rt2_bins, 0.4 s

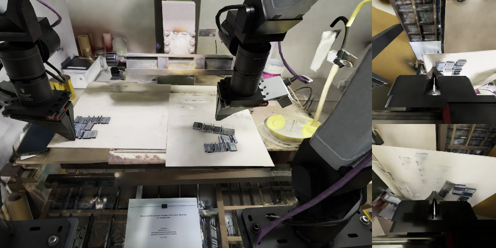R 279 -151 30, 23 -5 -97, -97 2 -23, 0. L 234 197 18, 4 3 -100, 99 -13 4, 0. Camera -162 -10 347, 79 -10 -61, -9 -100 4

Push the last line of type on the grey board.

0 123 128 123 127 132 131 255 128 128 128 128 128 128 255
